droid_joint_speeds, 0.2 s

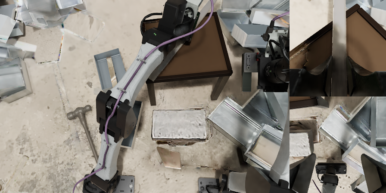R joints -12 86 111 -88 -5 -10, 274 -271 316, 45 -1 -89, -2 -100 0, 87. L joints -28 128 128 -26 5 3, 548 -91 262, 75 -50 -44, -56 -83 0, 26. Camera -9 -3 884, 40 10 -91, 4 -99 -10

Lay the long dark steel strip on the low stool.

[0.00, 0.00, 0.00, 0.00, 0.00, 0.00, 0.00, 0.00, 0.01, 0.02, -0.01, 0.00, 0.00, 1.00]
